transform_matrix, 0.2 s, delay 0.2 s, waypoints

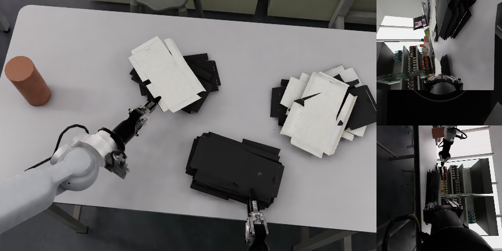R 392 -173 64, 97 19 -13, 13 -3 99, 29. L 611 87 70, 84 -46 -28, -20 22 -95, 1. Camera 141 -54 1117, 36 5 -93, 14 -99 0
right matrix: -0.184 0.132 0.974 0.392 0.982 -0.025 0.189 -0.173 0.050 0.991 -0.125 0.064; gripper: 0.029
left matrix: -0.498 -0.201 0.843 0.611 -0.862 0.224 -0.456 0.087 -0.097 -0.954 -0.285 0.070; gripper: 0.001

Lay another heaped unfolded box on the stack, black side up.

right matrix: -0.185 0.133 0.974 0.354 0.981 -0.026 0.190 -0.195 0.050 0.991 -0.126 0.064; gripper: 0.030
left matrix: -0.506 -0.265 0.821 0.609 -0.860 0.078 -0.505 0.086 0.069 -0.961 -0.267 0.108; gripper: 0.000
